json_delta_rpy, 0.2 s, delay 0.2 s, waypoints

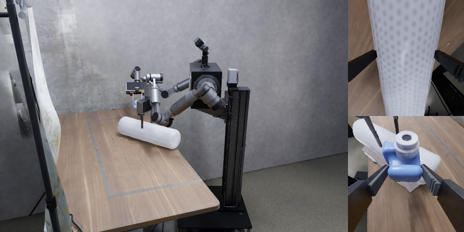R 530 -112 192, -8 78 -62, 100 10 0, 48. L 448 80 117, 5 -4 -100, -54 -84 1, 92. Base. Head 0 46. Camera 254 1910 841, 1 -94 -34, -100 -1 0

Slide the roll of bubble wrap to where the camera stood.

{"right": {"position": {"x": 0.0, "y": 0.4, "z": 0.1}, "rotation": {"roll": 0.2, "pitch": -0.2, "yaw": 0.1}, "grip": 0.07}, "left": {"position": {"x": 0.6, "y": -1.8, "z": -4.6}, "rotation": {"roll": -0.3, "pitch": 0.1, "yaw": -0.7}}, "head": {"pan": 0.0, "tilt": -0.5}}
